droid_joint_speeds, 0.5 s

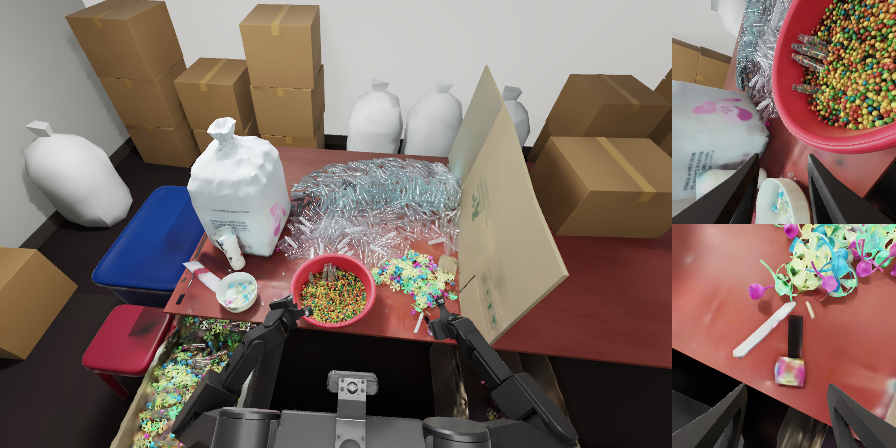R joints -23 52 39 -92 -55 -2 53, 452 -324 82, 46 19 -87, 38 -92 0, 58. L joints 14 -35 -18 119 -7 -32 -51, 448 204 219, 87 -15 -46, -48 -35 -80, 35. Camera -87 17 1206, 67 4 -74, 6 -100 0

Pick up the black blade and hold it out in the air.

[0.00, 0.00, 0.00, 0.00, 0.00, 0.00, 0.00, 0.42, 0.34, -0.02, -0.27, -0.25, 0.85, 0.55, -0.10, 0.64]
